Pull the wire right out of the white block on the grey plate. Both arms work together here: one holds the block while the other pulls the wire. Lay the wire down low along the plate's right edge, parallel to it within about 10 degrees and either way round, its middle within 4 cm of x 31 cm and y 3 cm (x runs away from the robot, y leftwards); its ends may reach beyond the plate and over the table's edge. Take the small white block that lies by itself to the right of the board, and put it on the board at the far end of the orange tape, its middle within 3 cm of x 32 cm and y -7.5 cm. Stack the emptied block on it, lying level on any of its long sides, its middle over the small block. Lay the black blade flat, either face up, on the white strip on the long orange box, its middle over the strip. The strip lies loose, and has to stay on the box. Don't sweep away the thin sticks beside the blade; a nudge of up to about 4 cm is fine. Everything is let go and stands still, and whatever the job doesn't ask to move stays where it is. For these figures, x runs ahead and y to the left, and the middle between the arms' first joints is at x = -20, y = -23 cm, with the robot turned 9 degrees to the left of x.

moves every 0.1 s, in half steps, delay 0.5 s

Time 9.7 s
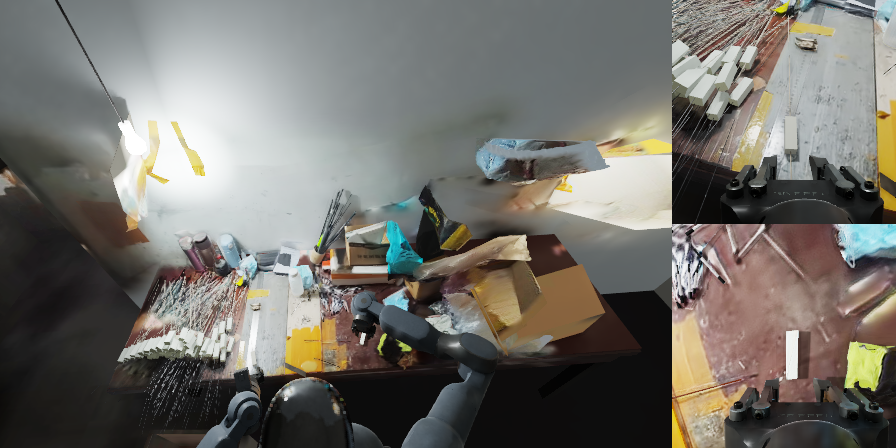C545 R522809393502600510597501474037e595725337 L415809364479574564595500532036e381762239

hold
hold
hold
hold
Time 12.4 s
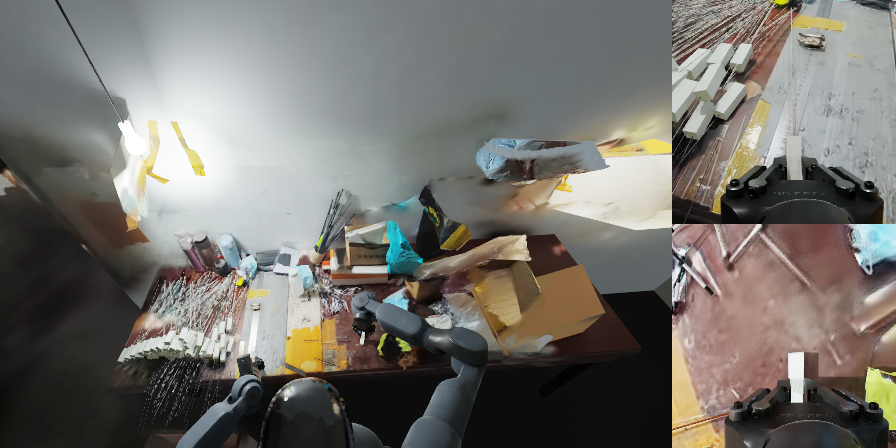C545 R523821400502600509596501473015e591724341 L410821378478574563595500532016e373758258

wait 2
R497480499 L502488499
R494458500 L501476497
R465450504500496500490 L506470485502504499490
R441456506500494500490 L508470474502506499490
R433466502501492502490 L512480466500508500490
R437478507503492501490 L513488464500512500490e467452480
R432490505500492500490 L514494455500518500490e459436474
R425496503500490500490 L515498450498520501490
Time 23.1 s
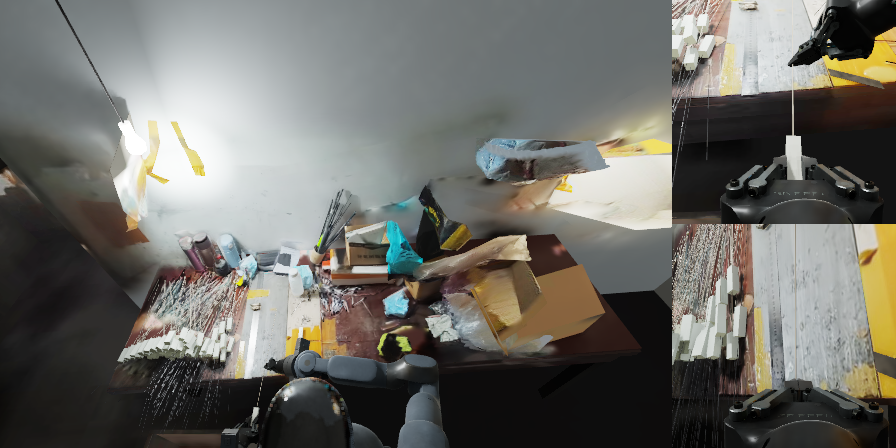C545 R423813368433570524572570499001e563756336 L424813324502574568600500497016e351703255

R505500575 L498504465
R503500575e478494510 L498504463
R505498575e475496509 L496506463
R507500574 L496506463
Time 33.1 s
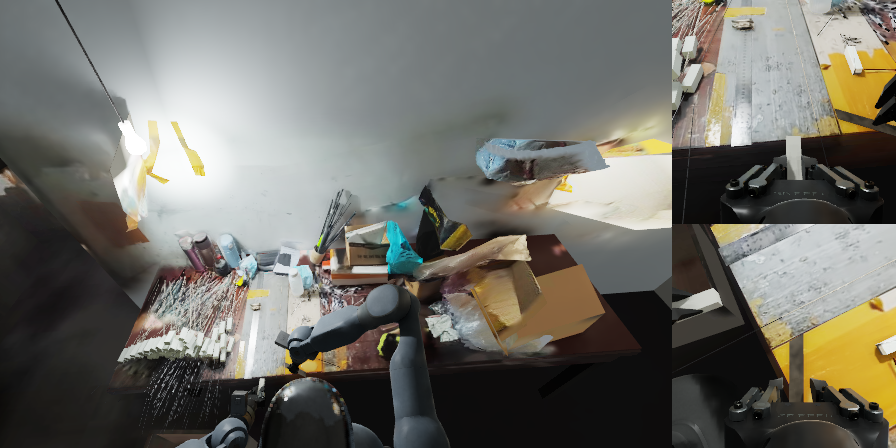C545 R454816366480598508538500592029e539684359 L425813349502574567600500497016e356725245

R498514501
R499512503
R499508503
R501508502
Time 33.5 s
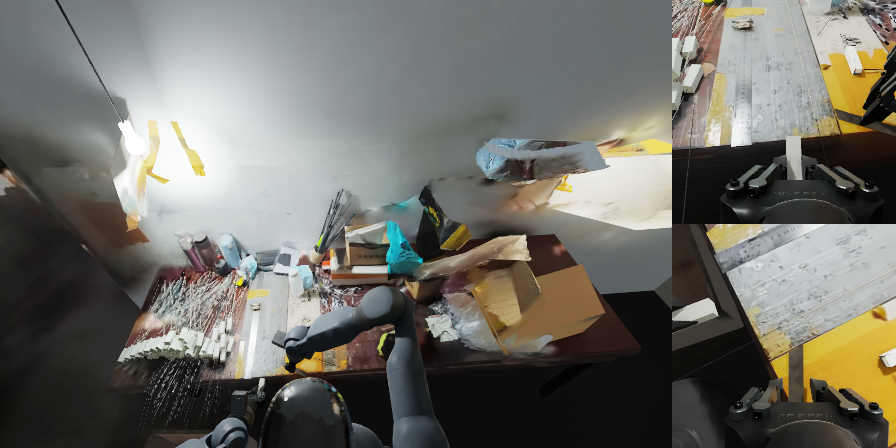C545 R451818368480598508538500592029e536687359 L425813349502574567600500497016e356725245

R501508502
R501506502500500500471
R501504502500500500471
R501504504499500498482
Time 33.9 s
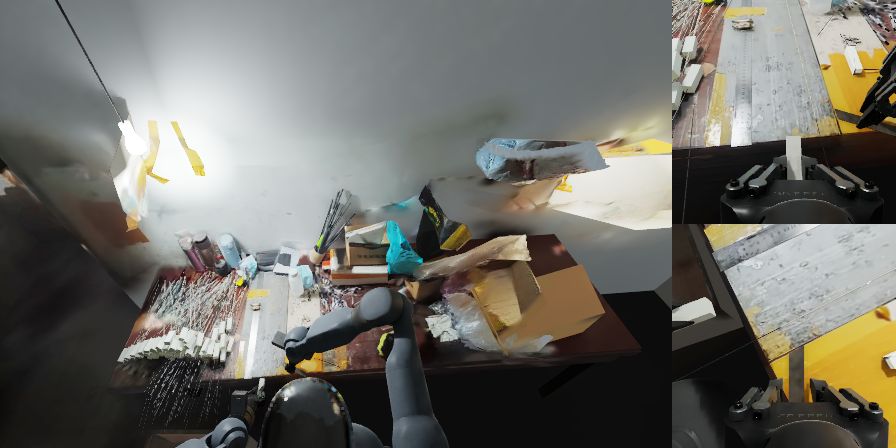C545 R451820368480598508538500592029e535688359 L425813349502574567600500497016e356725245

R501504504499500498485
R503504501500500500485e507510502
R504502501500500500485e509510501
R504502499
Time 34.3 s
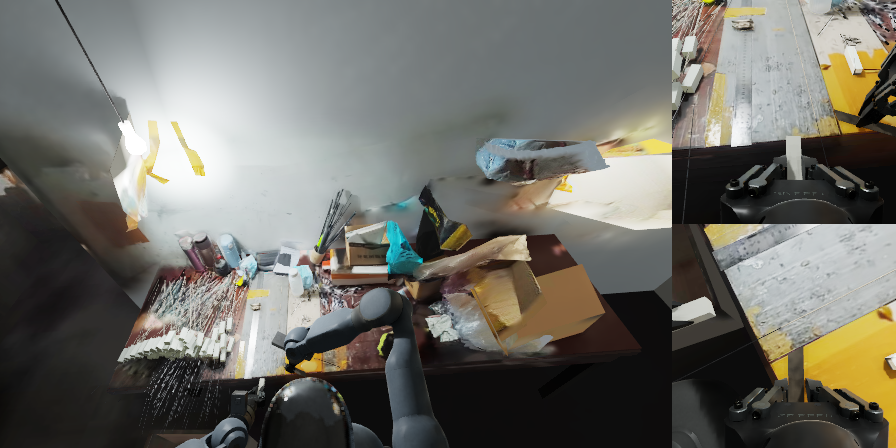C545 R451821368480598508538501592018e535689359 L425813349502574567600500497016e356725245

R504502499
R504502499
R504502499
R504502499
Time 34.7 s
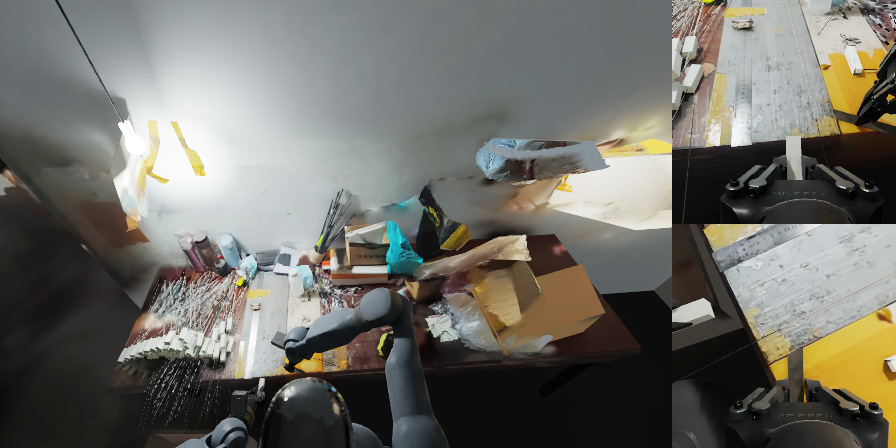C545 R450821368480598508538501593017e535690359 L425813349502574567600500497016e356725245

R504502499
R504502499
R504502499
R504502499
R504502499
R504502499
R504502499
R504502499
R512480504 L504500505
R520458510 L506498511
R526440525503500501490 L508500512
R527436529504498501490 L508502512
R529438530506496500490 L508502512
R512460517 L505500507
R519472525504494501490 L508500510
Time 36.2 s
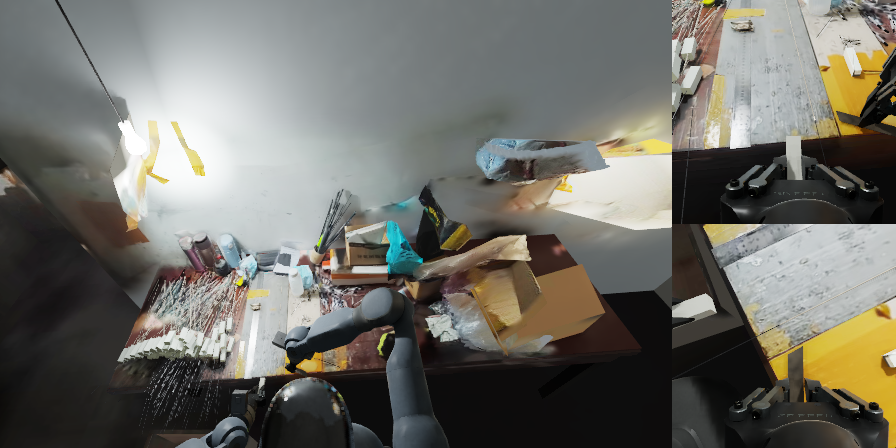C545 R452819368481598507538500593017e537688359 L425812350502574567600500497016e357726245

R532470538506492500490e512454487 L512502515
R544462554508494499490e515442482 L514500521
R524474534506496500490 L506502513
R525482536504496501490 L508500512498498501490
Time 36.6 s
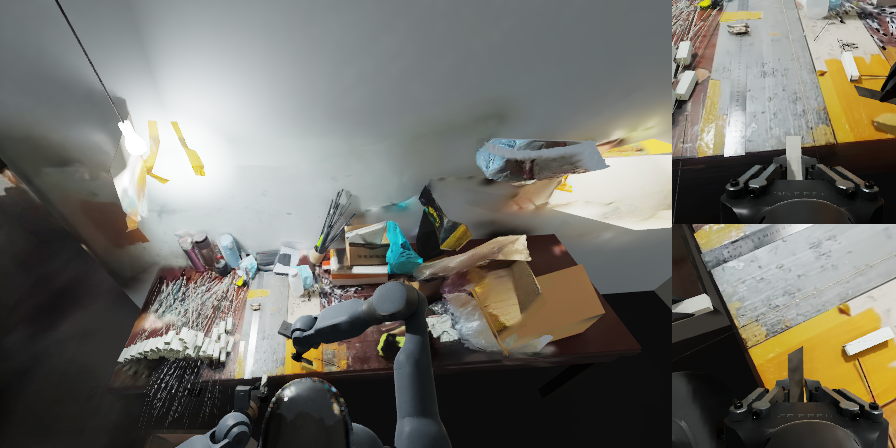C545 R459809374482598510537497593017e543679358 L427812353502574567600500497016e359731245

R534484543506492500490 L512502517
R545480563510494499490e516468486 L517498526
R524484538506498500490e498470488 L509500514
R525484540506496500490 L509502514e502512523
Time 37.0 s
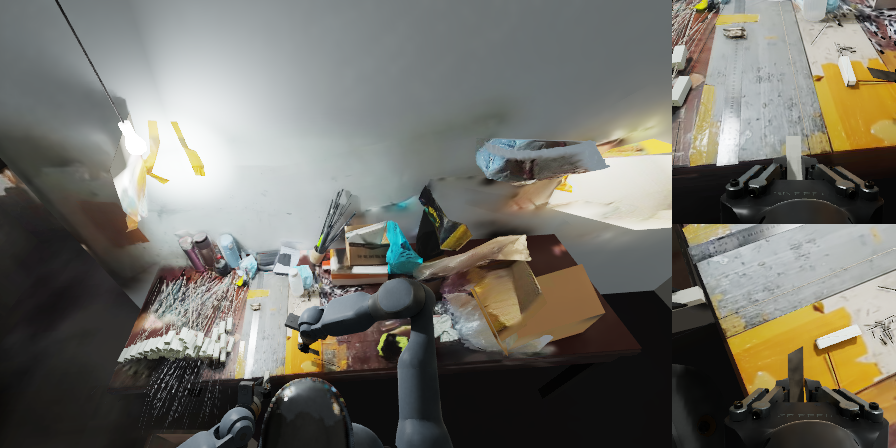C545 R465803381482597513533493594017e546672355 L429811356502574567600500497016e361737246

R531482546506492500490 L514502516500498500490e504518530
R545480563508494499490 L515498524
R525484540507496502490 L512500515
R526486540507496502490 L509502514
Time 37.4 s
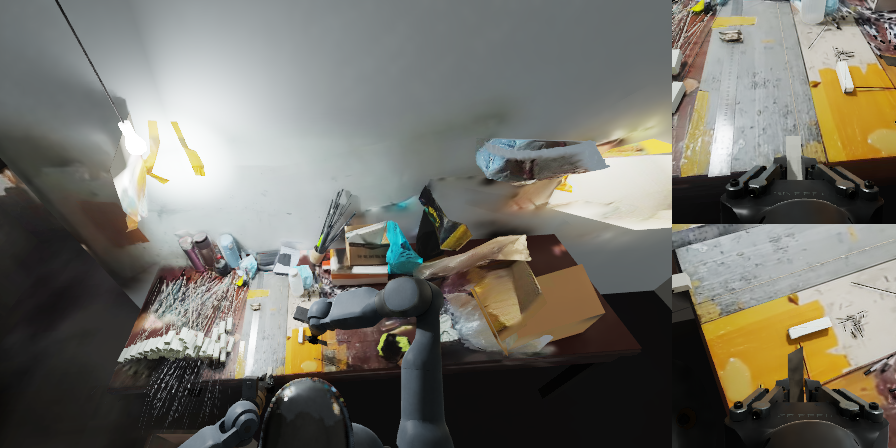C545 R472801390482597517529489595017e549668354 L431811360502574567600500498016e364744248

R533484548506494500490e510484492 L512502517e505516532
R544480561508494499490e514484491 L516500522500498500490e506516540
R525482542508496499490 L508498516
R526484538506498500490 L512502515
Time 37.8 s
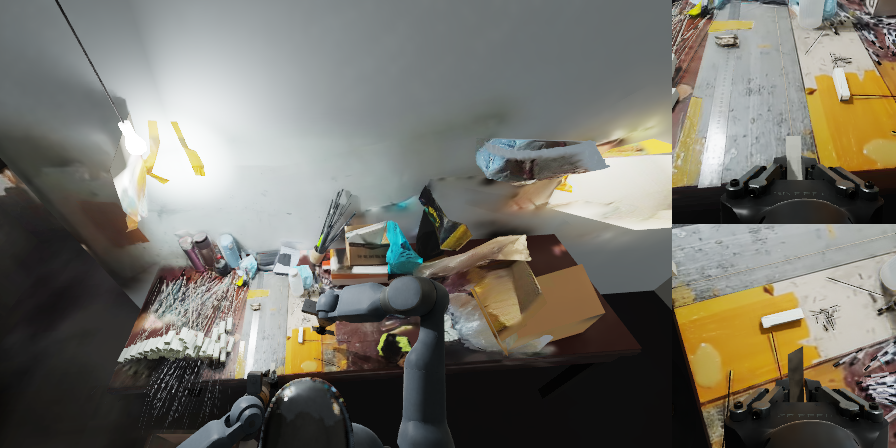C545 R479799398482596520524484596017e551664352 L434811363501574567600500498016e365747252

R533482548506494500490 L513502519
R545478563509494501490 L516500522e508514542
R527484541506496500490 L509500514e497498539
R526486538506496500490 L508500516499498503490
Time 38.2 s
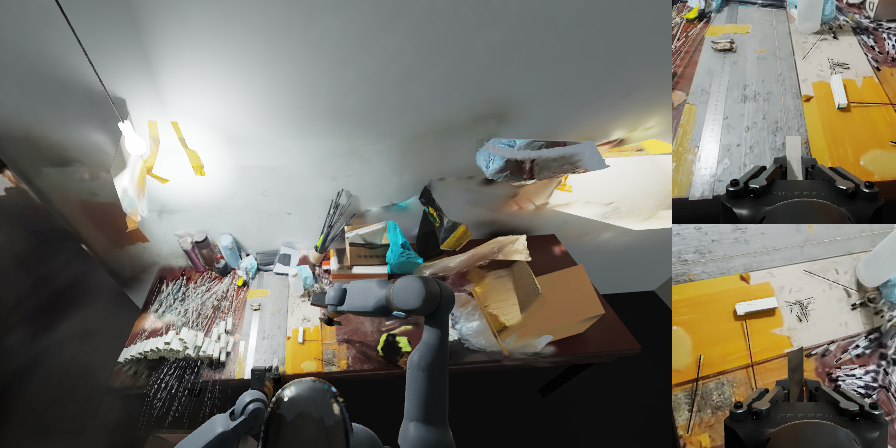C545 R486797407482595524520480596017e554662351 L436810367501574567600500499016e367750257

R532484548508492499490 L513502519
R547480562510494499490 L519500523e509512539
R527484541506498500490e527510499 L509502514e495492534
R526484540504496501490e532514500 L508498516
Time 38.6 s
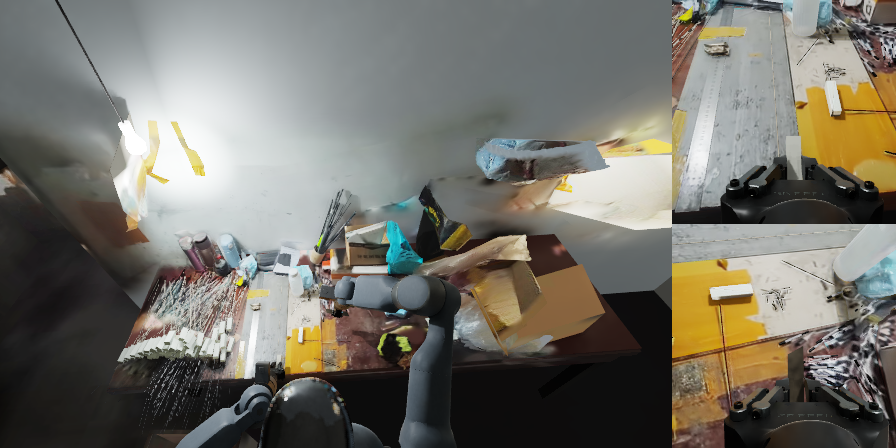C545 R494794416482594528516475596017e557661350 L439810371501574567600499499016e369753262

R531484546507494502490 L513500519500498500490
R544480561511494500490 L517500524
R528488537504496501490 L509504514e500496530
R528488537504496501490 L509502514e497490533
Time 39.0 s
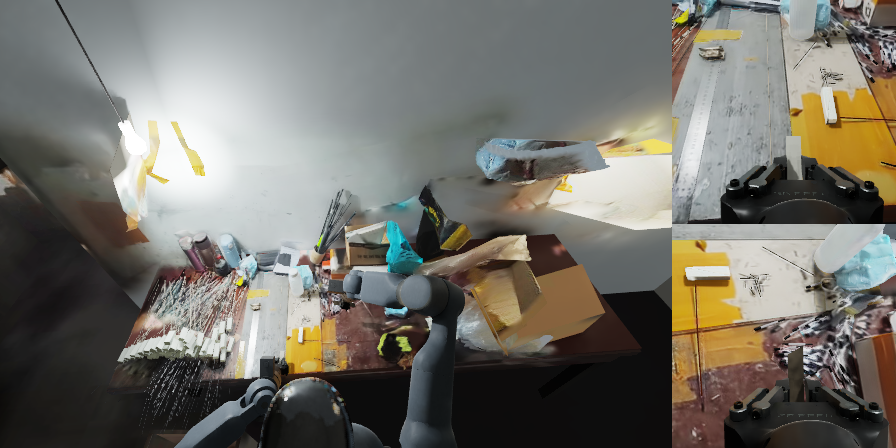C545 R501792425482593532511470595017e559662350 L441810375500574567600500501016e370756268

R533484548508494499490e525518500 L509500520
R548480559510494499490e530520500 L517500524
R526486538 L509502514
R526486540504498501490 L508502512498498501490e504496528
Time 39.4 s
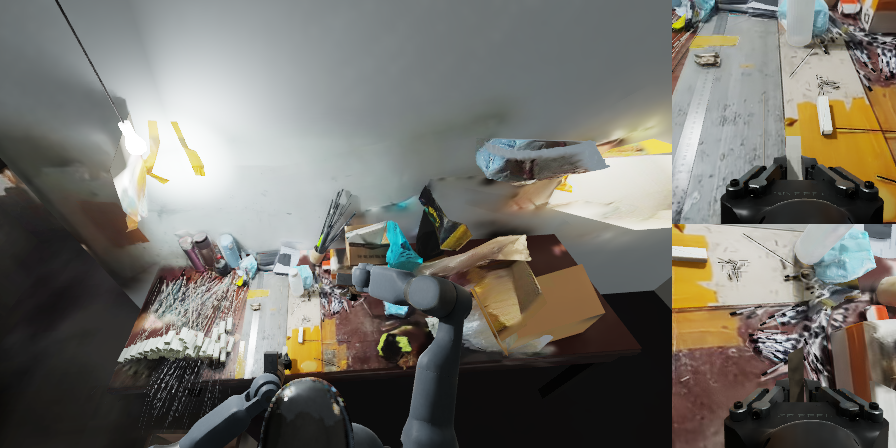C545 R508789434481592535507466594017e563664350 L444809378499574567600500501016e372757273

R533486546506494500490 L511502513e504494535
R541484551508496499490 L511498519
R533486539 L508500512
R524490532502498499490 L507502508
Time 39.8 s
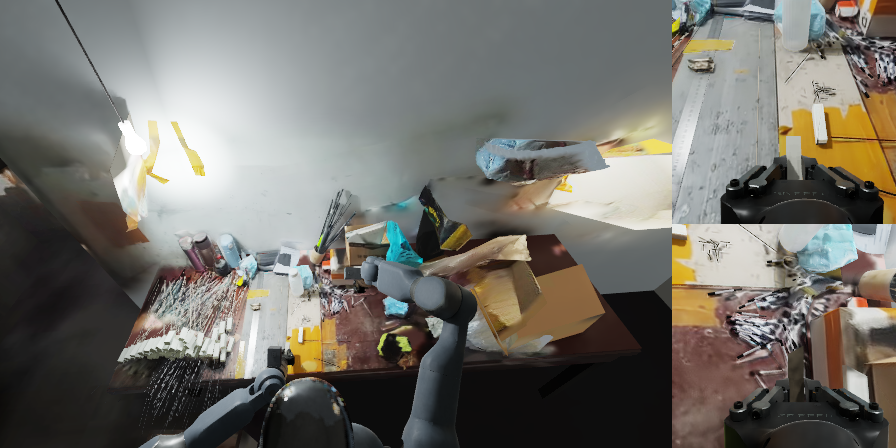C545 R515787442480590538503461592017e567666350 L446809382499574567600500502016e373757278

R521490529e511518502 L506502506e498490520
R517492524e513516502 L504504505e495486521
R513492519 L499500504
R510492516 L501502502
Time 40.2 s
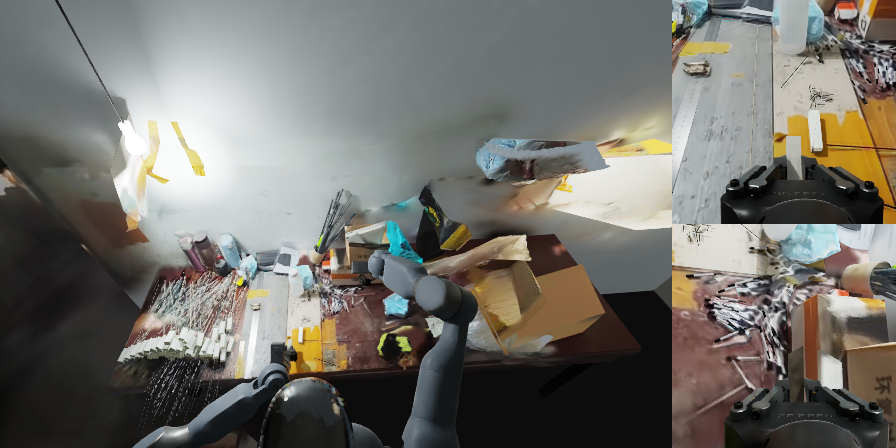C545 R521785450479589541500458591017e568668350 L448809386499574567600500502016e374757283

R506492513 L503502501
R506494511503498501490 L504504501
R504494511 L504504501e495488517
R508496512 L503502501e493484517
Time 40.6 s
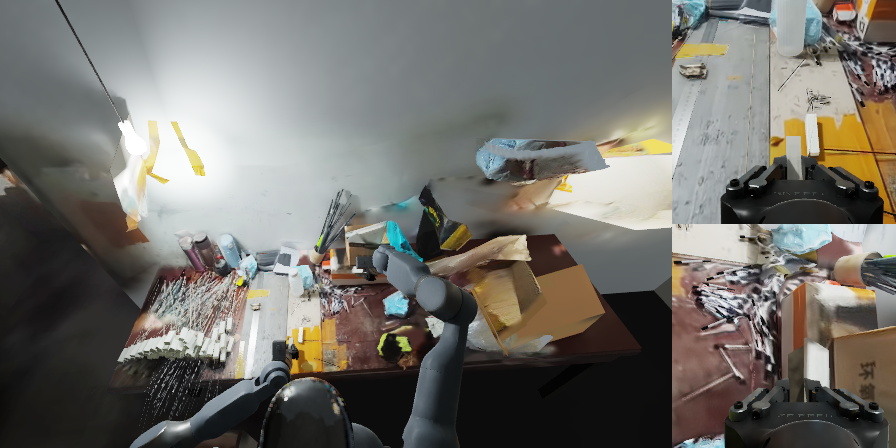C545 R525784455479589541499458591017e568671351 L449809387499575567600500502016e374756286

R508494510
R504496505
R501498504 L499504498
hold
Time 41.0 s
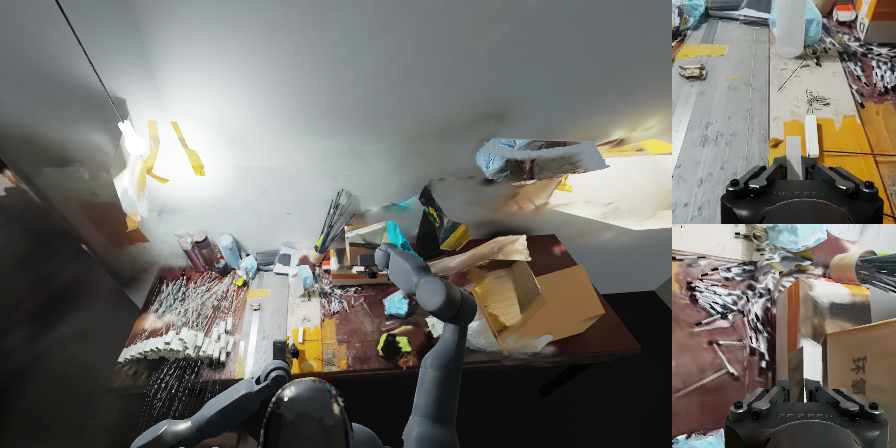C545 R526783457479588542498457590017e568672351 L450809388499575567600500502016e375756287

hold
hold
hold
hold
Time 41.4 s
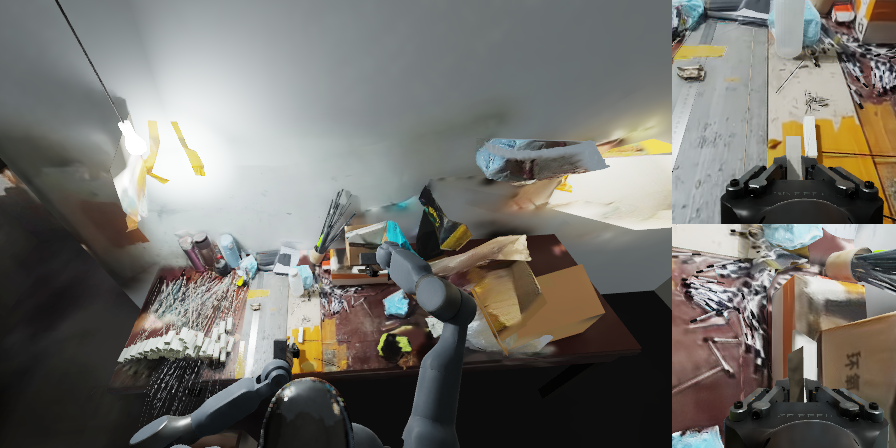C545 R528782459479588542498456590017e569672352 L450808388499575567600500502016e374754289

hold
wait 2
R500502506 L509504520
R500506513 L518506540
R500510517 L523510555
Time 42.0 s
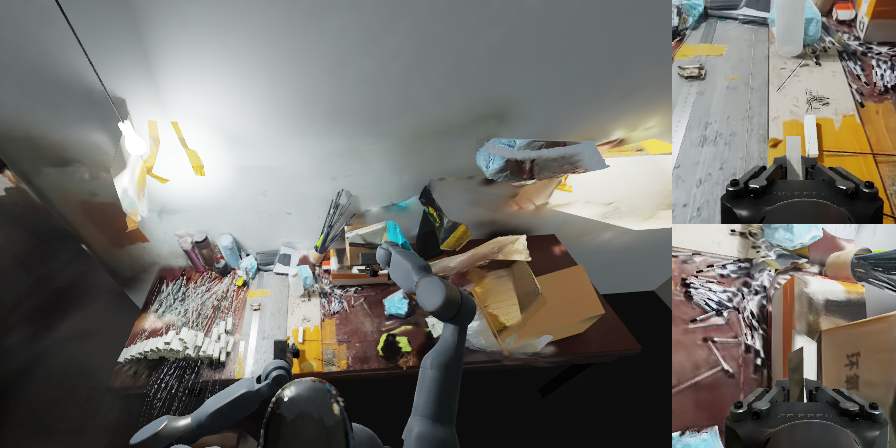C545 R528782459479588542498456590017e568673352 L450809388498575566600500502016e374754290

R498512520 L522512556
R500510519 L517512549
R498506513 L510510535
R500510517 L505514520e503490522
R498516520 L502518512e500488517
R500516519 L501518508
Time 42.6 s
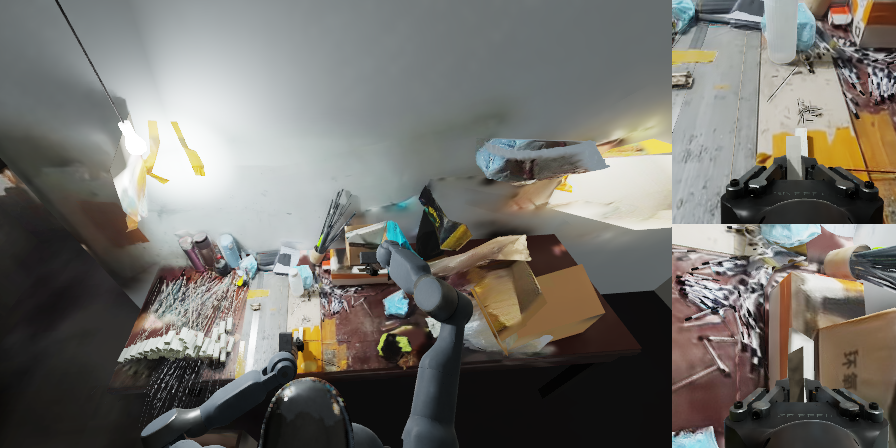C545 R528784461479588542498457590017e567675353 L454810396499575567600500502016e379757295

R499510515 L500516506
R497504510 L501508504
R496506506 L501504502
R496508506 L502504499
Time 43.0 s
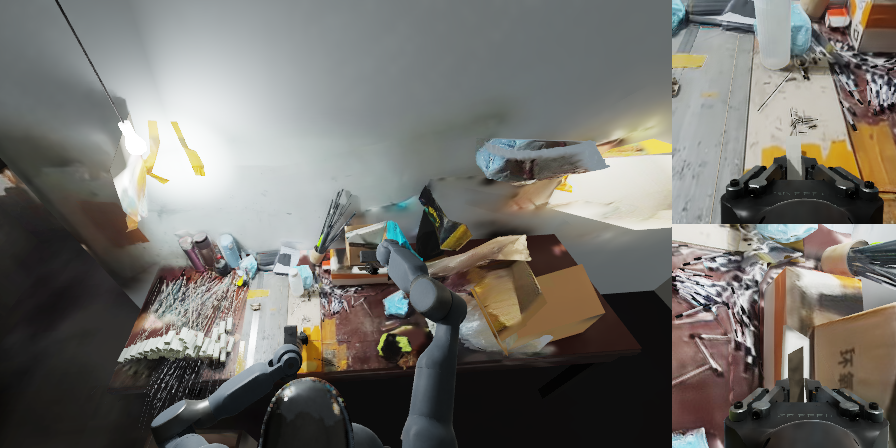C545 R528786465479588542498457590017e565679354 L456813402499575566600500502016e382757300

R496510506e503518503 L502504499e494488508
R498510505e505520502 L500504500e493486511
R500510506 L497502503
R504508505
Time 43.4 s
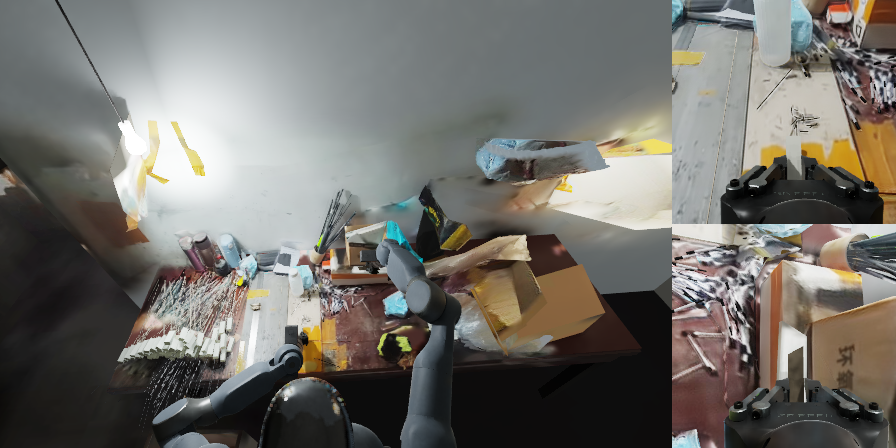C545 R529788467479588542498456590017e563683356 L456815403498575566600500503016e383757301

hold
R496500501
R496498499
R496500499
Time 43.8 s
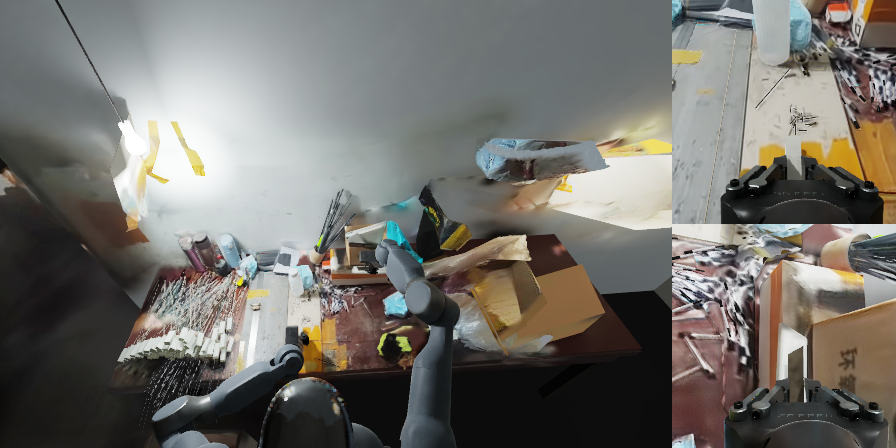C545 R528790468478588542498457590017e563685356 L457816403498575566600500502016e382756302

hold
hold
hold
hold
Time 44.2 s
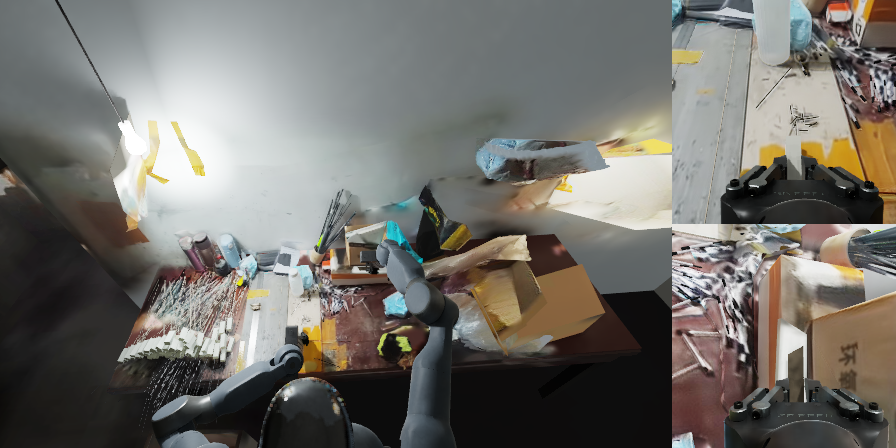C545 R529791469479588542498456590017e563687357 L456816403498575566600500502016e382755303

R500500500500502500514 L500500500500500500516
R500500500500502500509 L500500500500500500516
R498498501500500500507 L500500500500500500514
L500500500500500500505
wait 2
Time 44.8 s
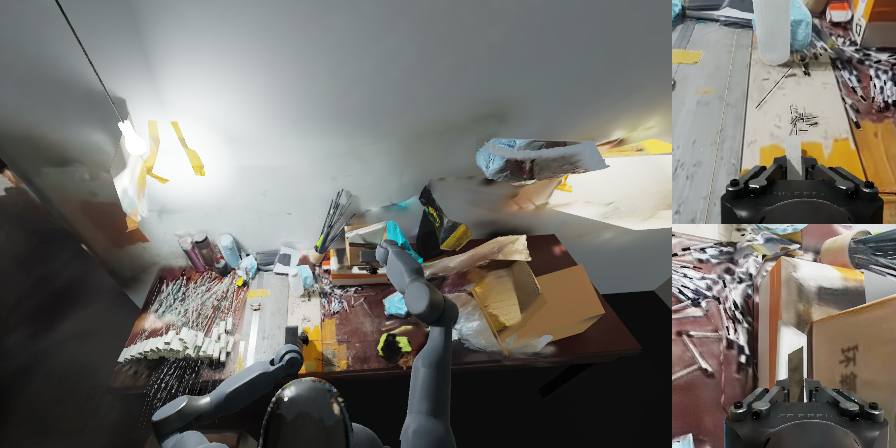C545 R528791468479588542498457590018e563687357 L456816403498575566600500502017e382755303

hold
R501488491 L501488491
R500474481 L500474483
R498454465 L503452467
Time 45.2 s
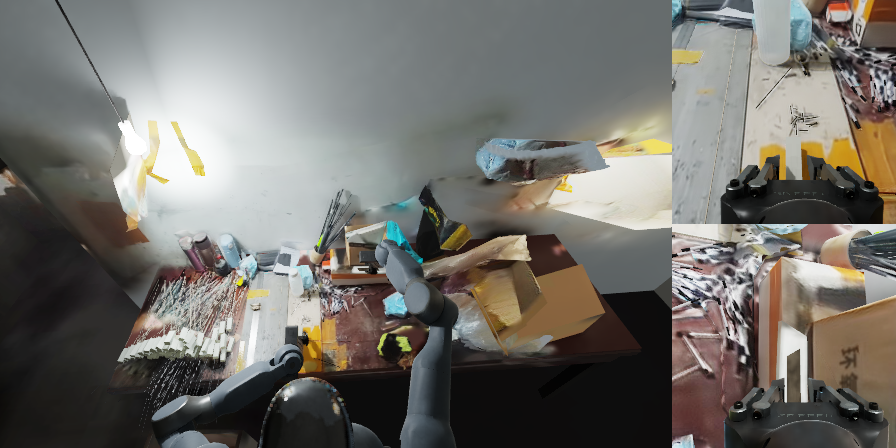C545 R528791468479588542498457590025e563686356 L456816403498575566600500502031e382755302

R496442453 L505438458
R494444451 L509438459
R493452456e543456470 L508444463
R498478471e529482481 L506466481
R495494487 L504486494
R498504494
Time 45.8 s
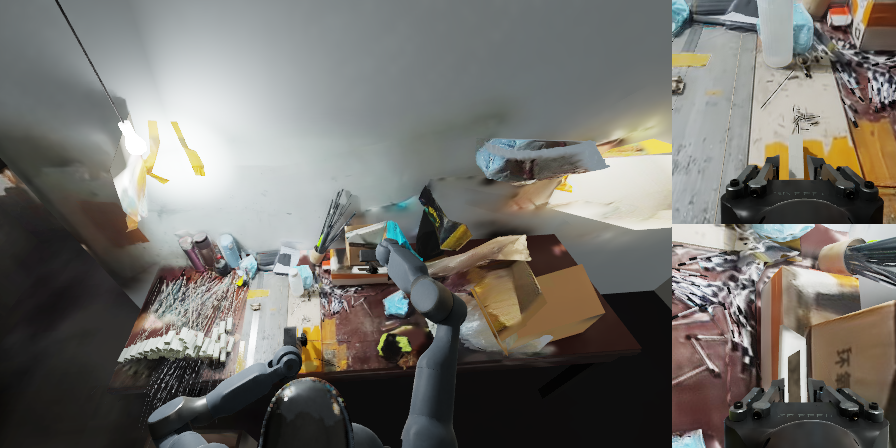C545 R528784464479588542499456590025e567679354 L456810399497575566600501503031e380754301

hold
hold
hold
hold
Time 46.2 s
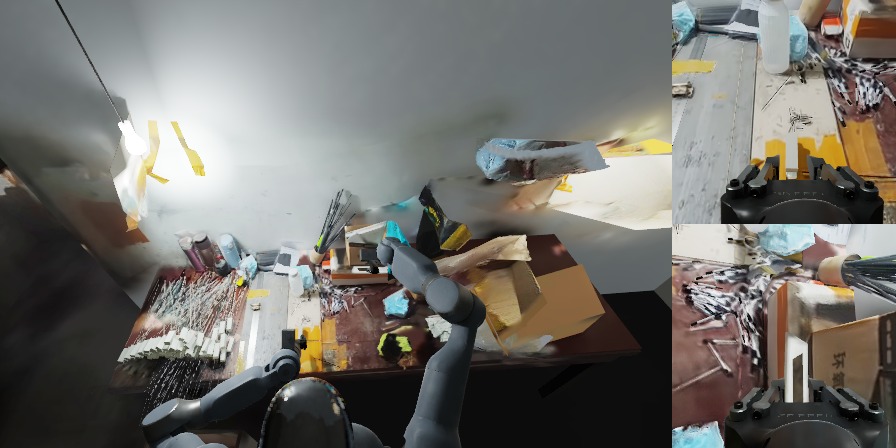C545 R527776458479588543499456590025e573671349 L457801393498575566600500502031e378753300

hold
hold
hold
hold
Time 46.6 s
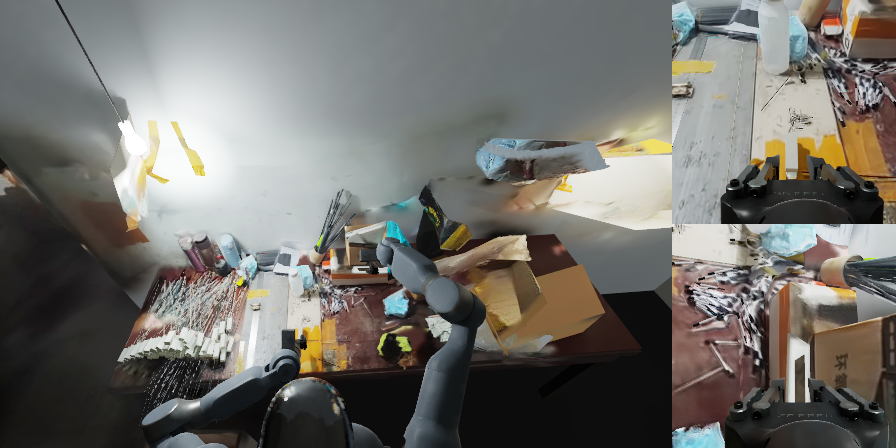C545 R527776457479588542499456590025e573671349 L457801393498575566600500502031e378753300

hold
hold
hold
hold
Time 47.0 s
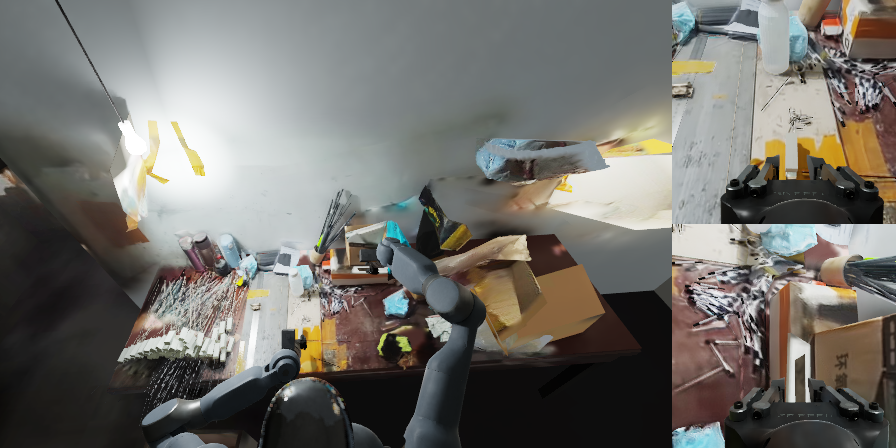C545 R527776457479588542499457590025e573671349 L457801393498575566600500502031e378753300

hold
hold
hold
hold
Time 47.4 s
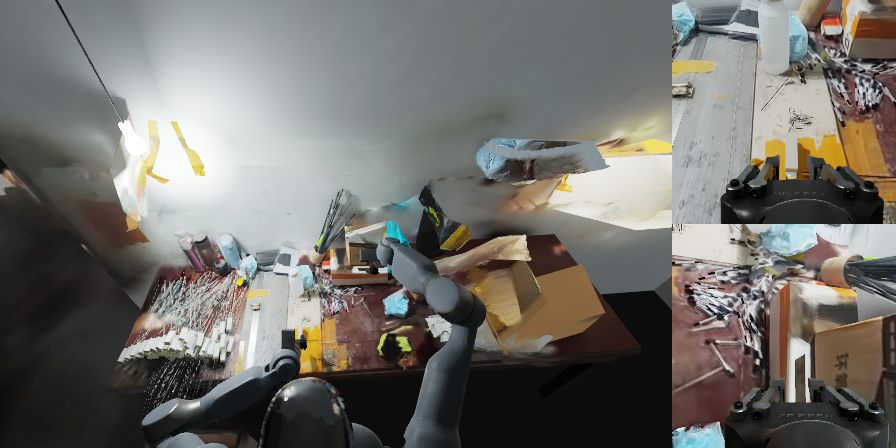C545 R527776457479588542499457590025e573671349 L457801393498575566600500502031e378753300

done
